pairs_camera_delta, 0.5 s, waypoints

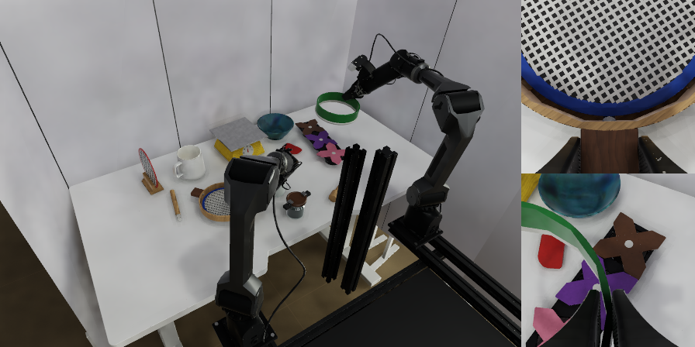R 291 -264 1242, -59 28 76, 56 -54 63, 6. L -25 102 1116, -40 60 69, 35 -60 72, 30. Camera 848, 0 -75 -66

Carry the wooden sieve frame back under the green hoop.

R: position x=+0 y=+0 z=+0 grip=-6 | L: position x=-10 y=+3 z=+23 rotation rx=+0.6 ry=+0.2 rz=-0.9 grip=-30
